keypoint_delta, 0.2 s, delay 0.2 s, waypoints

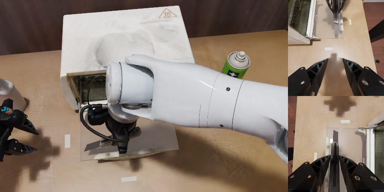R -71 659 267, -23 97 -5, -13 2 99, 23. L -286 632 247, 41 91 5, 11 0 -99, 43. Camera 745, 0 86 51, 100 0 0

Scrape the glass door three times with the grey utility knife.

R496476500497500523503500477 L499500501501500494500500503
